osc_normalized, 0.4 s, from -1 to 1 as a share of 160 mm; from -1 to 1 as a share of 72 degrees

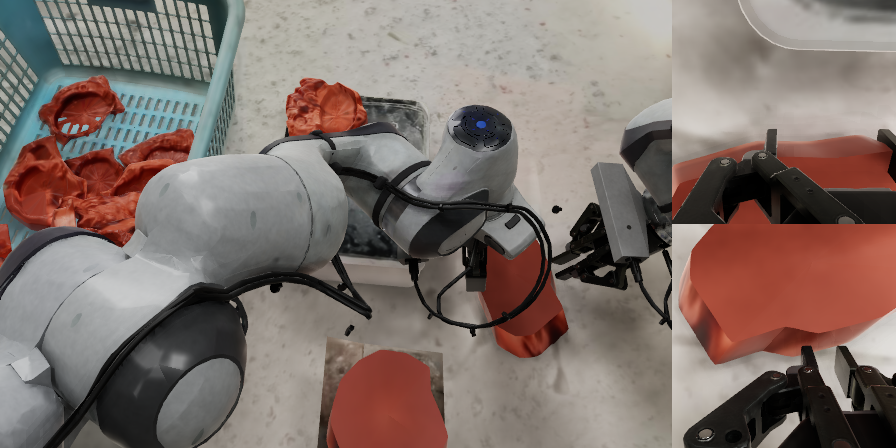R 459 -369 39, 0 52 -85, 100 -2 -2, 20. L 485 -241 24, -3 -15 -99, 99 -14 -1, 73. Camera 77 -4 954, 46 -3 -89, -7 -100 0

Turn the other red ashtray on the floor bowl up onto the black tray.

[-0.030, -0.174, 0.090, 0.000, 0.000, 0.000, 0.56, 0.010, 0.083, 0.171, 0.000, 0.000, 0.000, -0.65]
